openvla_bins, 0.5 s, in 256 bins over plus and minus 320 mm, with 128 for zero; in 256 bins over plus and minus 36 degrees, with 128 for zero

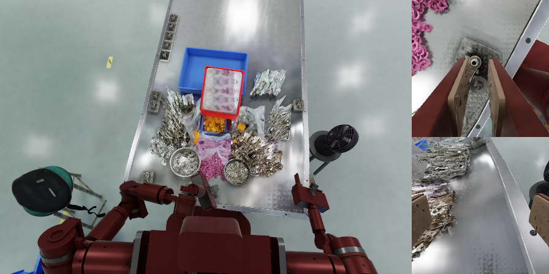R 448 191 1089, 6 -69 72, 93 31 22, 74. L 22 249 1060, 28 26 92, 36 86 -35, 12. Camera 1167, -1 -37 -93

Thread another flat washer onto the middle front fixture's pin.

128 128 128 128 128 128 255 132 126 136 128 128 127 0
